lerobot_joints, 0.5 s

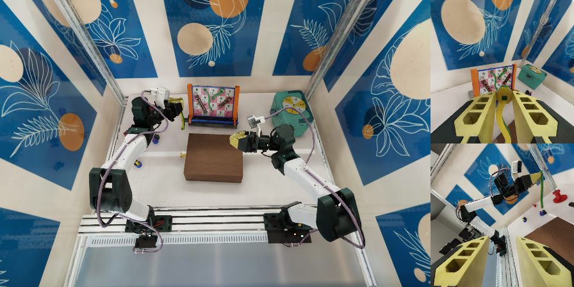R joints 19 70 38 38 -66 48, 247 -60 309, 9 100 3, 74 -4 -68, 39. L joints -5 88 62 15 38 -9, 447 155 303, 71 -69 -14, -64 -72 27, 23. Camera -146 7 973, 50 0 -87, -2 -100 -1
{"right_j1.pos": 19.0, "right_j2.pos": 70.1, "right_j3.pos": 38.4, "right_j4.pos": 37.6, "right_j5.pos": -66.3, "right_j6.pos": 47.6, "right_grip.pos": 42, "left_j1.pos": -5.3, "left_j2.pos": 87.7, "left_j3.pos": 62.4, "left_j4.pos": 15.2, "left_j5.pos": 38.3, "left_j6.pos": -8.5, "left_grip.pos": 25}

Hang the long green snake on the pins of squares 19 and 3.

{"right_j1.pos": 19.5, "right_j2.pos": 70.4, "right_j3.pos": 37.7, "right_j4.pos": 37.0, "right_j5.pos": -66.5, "right_j6.pos": 47.7, "right_grip.pos": 42, "left_j1.pos": -12.5, "left_j2.pos": 83.3, "left_j3.pos": 57.3, "left_j4.pos": 34.7, "left_j5.pos": 44.8, "left_j6.pos": -22.2, "left_grip.pos": 0}
